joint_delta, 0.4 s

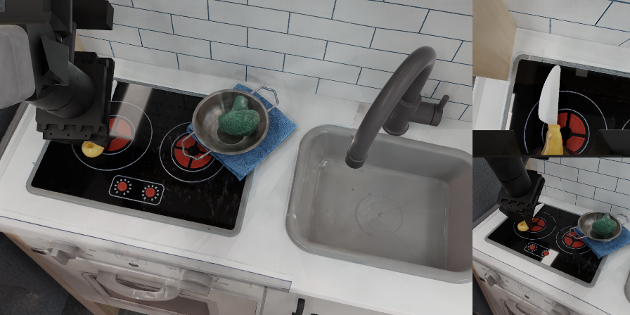R joints 13 112 71 -25 2 4, 392 90 21, 40 6 -91, 16 -99 1, 24. Camera 103 -165 597, 47 10 -88, 21 -98 0

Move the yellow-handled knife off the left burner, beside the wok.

R424411451463467429493
